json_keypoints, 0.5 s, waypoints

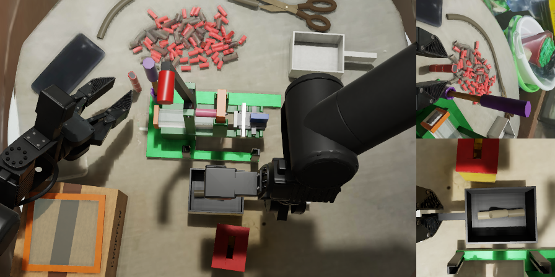R 253 -132 51, 1 4 -100, 97 -24 0, 10. L 477 94 90, 55 -64 -53, -76 -65 -1, 36. Camera 176 -3 1005, 20 -4 -98, -20 -98 0
{"right": {"points": [252.1, -137.0, 170.8, 238.4, -128.5, 51.0, 267.6, -135.8, 50.9]}, "left": {"points": [410.8, 171.4, 153.2, 456.0, 76.1, 89.6, 498.6, 112.7, 89.9]}}

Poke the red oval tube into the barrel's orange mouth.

{"right": {"points": [251.9, -136.5, 170.7, 243.1, -129.0, 50.9, 262.5, -133.8, 50.8]}, "left": {"points": [438.5, 177.8, 151.0, 465.0, 75.6, 87.4, 513.9, 103.8, 87.5]}}
